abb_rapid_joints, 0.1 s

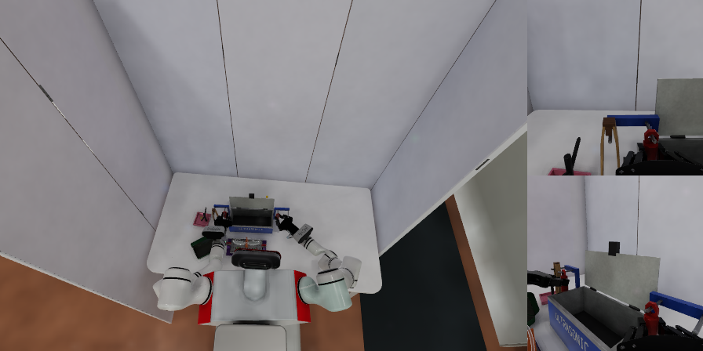R joints 20 104 -147 -37 -155 52 198, 426 -106 101, 73 66 -18, 68 -74 1, 18. L joints -3 -116 142 74 78 -42 -116, 437 164 101, 94 -5 -34, -6 -100 0, 18. Camera -186 -14 1447, 54 -1 -84, 0 -100 1
T_ROB_R: MoveAbsJ [20.2,103.6,-147.3,-36.6,-154.9,52.0,198.3], vmax, fine, tool0;
T_ROB_R: g_MoveTo 17.6;
T_ROB_L: MoveAbsJ [-2.8,-115.6,142.1,74.1,78.2,-41.8,-116.4], vmax, fine, tool0;
T_ROB_L: g_MoveTo 17.6;

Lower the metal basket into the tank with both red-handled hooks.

T_ROB_R: MoveAbsJ [20.3,103.7,-147.3,-36.5,-154.9,52.0,198.4], vmax, fine, tool0;
T_ROB_R: g_MoveTo 0.0;
T_ROB_L: MoveAbsJ [-2.8,-115.5,142.2,74.2,77.9,-41.8,-116.3], vmax, fine, tool0;
T_ROB_L: g_MoveTo 0.0;
